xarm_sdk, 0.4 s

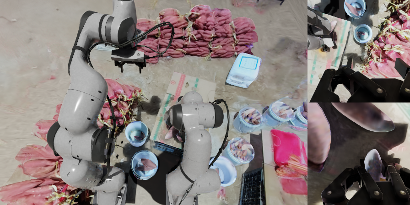R 533 -232 340, 18 -7 -98, 93 35 14, 39. L 473 99 918, -8 0 -100, 0 100 0, 89. Camera -106 -26 1547, 54 0 -84, 4 -100 2
right.set_servo_cartesian([532.7, -232.5, 339.7, 171.7, 7.0, 109.5])
right.set_gripper_position(372)
left.set_servo_cartesian([473.1, 98.8, 918.2, 180.0, -4.8, 179.8])
left.set_gripper_position(850)

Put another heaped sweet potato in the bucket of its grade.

right.set_servo_cartesian([528.4, -232.5, 447.1, 172.2, 6.7, 109.4])
right.set_gripper_position(0)
left.set_servo_cartesian([472.9, 98.7, 918.2, 180.0, -4.8, 179.9])
